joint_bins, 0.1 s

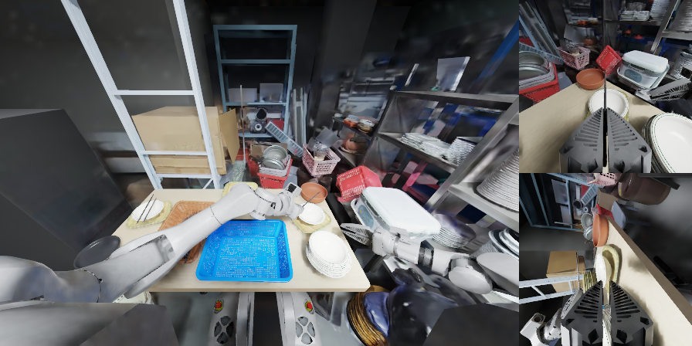R joints -87 -59 2 -63 109 -57 35, 317 -374 94, 69 63 -35, -27 -23 -94, 14. L joints 41 22 52 -111 -52 57 21, 389 -177 149, 52 -59 -62, -75 -66 0, 5. Base. Camera -114 24 683, 84 0 -55, 0 -100 0

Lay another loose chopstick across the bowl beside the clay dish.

128 128 128 128 128 128 128 35 123 126 136 136 129 121 123 0 128 128 128
